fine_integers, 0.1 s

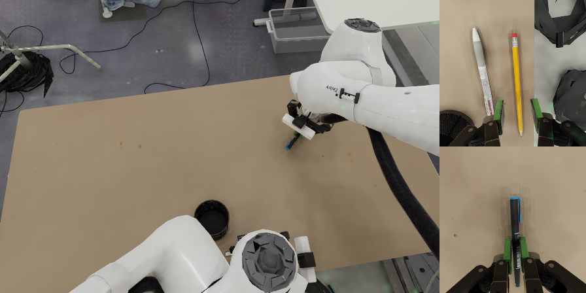R 579 -295 31, -12 13 -98, 73 68 0, 9. L 242 -64 38, 0 0 -100, -100 0 0, 36. Camera 228 -1 752, 43 -7 -90, -16 -99 0
57879,-29452,3126,-11843,-27269,-1121,917,24202,-6393,3820,-22199,22221,11,3593

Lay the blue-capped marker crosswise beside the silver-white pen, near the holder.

53765,-26723,5661,-13419,-26571,-1251,28,24747,-3154,8283,-22269,22304,-88,3626
